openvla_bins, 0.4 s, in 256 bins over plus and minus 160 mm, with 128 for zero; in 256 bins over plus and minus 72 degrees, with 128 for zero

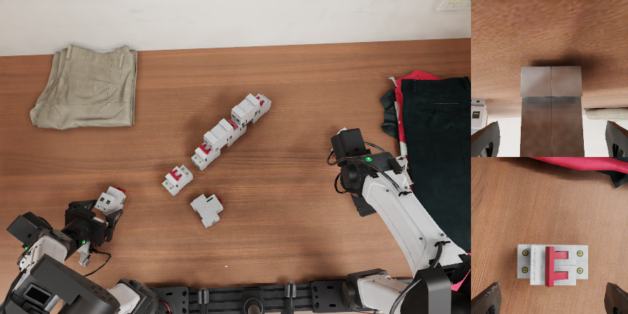R 325 82 821, 49 20 85, 25 90 -36, 71. L -331 132 871, 29 -39 87, -92 -35 15, 71. Camera 904, -1 -36 -93

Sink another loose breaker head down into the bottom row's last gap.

128 128 128 128 128 128 197 128 128 128 128 128 128 74
